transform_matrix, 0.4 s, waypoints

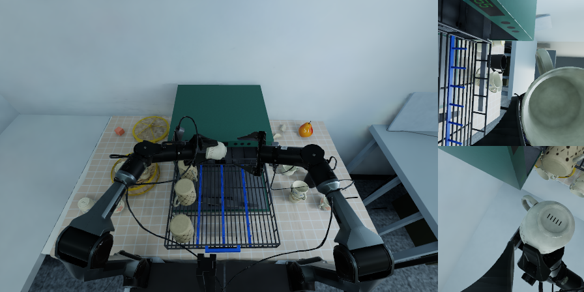R 305 -59 361, 32 88 -34, -86 11 -50, 84. L 325 41 345, 35 -87 -34, 7 -33 94, 69. Camera -97 12 897, 62 0 -78, 2 -100 2
right matrix: 0.407 -0.857 0.317 0.305 -0.454 0.111 0.884 -0.059 -0.792 -0.504 -0.344 0.361; gripper: 0.084
left matrix: 0.934 0.072 0.349 0.325 0.352 -0.333 -0.875 0.041 0.053 0.940 -0.337 0.345; gripper: 0.069

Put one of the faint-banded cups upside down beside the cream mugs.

right matrix: 0.380 -0.865 0.329 0.308 -0.444 0.141 0.885 -0.062 -0.811 -0.482 -0.330 0.363
left matrix: 0.927 0.170 0.334 0.330 0.369 -0.257 -0.893 0.019 -0.066 0.951 -0.301 0.346; gripper: 0.057
